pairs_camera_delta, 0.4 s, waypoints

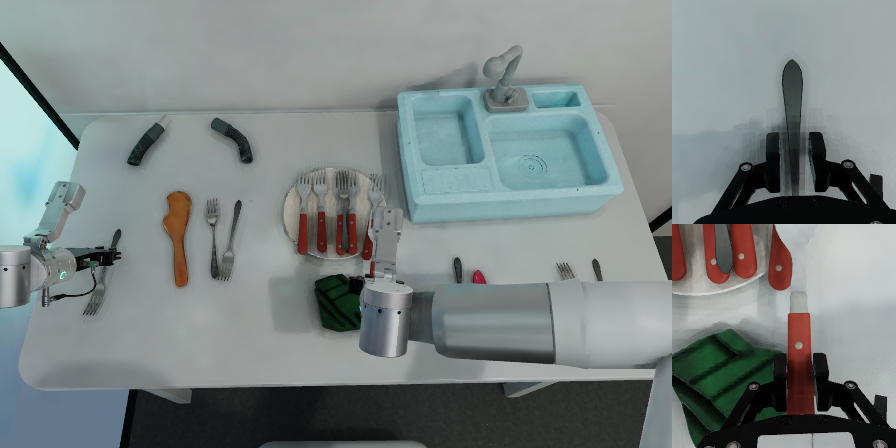R 66 99 822, 3 -8 100, 100 9 -2, 16. L -442 54 901, 5 -8 100, 100 6 -4, 18. Camera 851, 0 -45 -89

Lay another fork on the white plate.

R: position x=-37 y=-47 z=+25 rotation rx=+0.6 ry=-2.2 rz=-1.3 grip=-16 | L: position x=+1 y=+7 z=+14 rotation rx=-0.3 ry=+0.0 rz=+0.1 grip=-18
